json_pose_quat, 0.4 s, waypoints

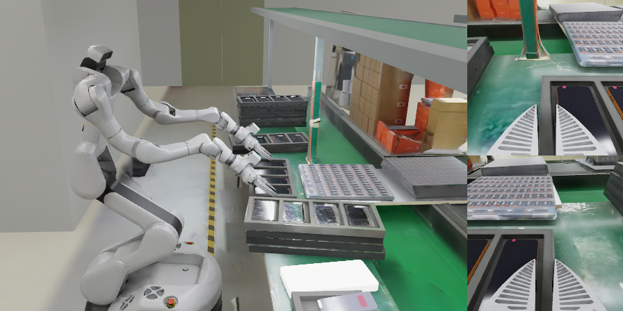R 583 40 41, 78 4 -63, 4 -100 -1, 28. L 568 504 42, 78 3 -62, 4 -100 0, 28. Base. Camera 551 -1774 878, -8 94 -34, 100 8 0
{"right": {"position": [0.583, 0.040, 0.041], "rotation": [0.012, -0.901, -0.019, -0.433], "gripper": 0.028}, "left": {"position": [0.568, 0.504, 0.042], "rotation": [0.007, -0.900, -0.020, -0.436], "gripper": 0.028}, "base": [0.000, 0.000, 0.000]}

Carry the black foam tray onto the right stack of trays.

{"right": {"position": [0.587, 0.032, 0.032], "rotation": [0.005, -0.901, -0.016, -0.433], "gripper": 0.023}, "left": {"position": [0.568, 0.504, 0.030], "gripper": 0.023}}
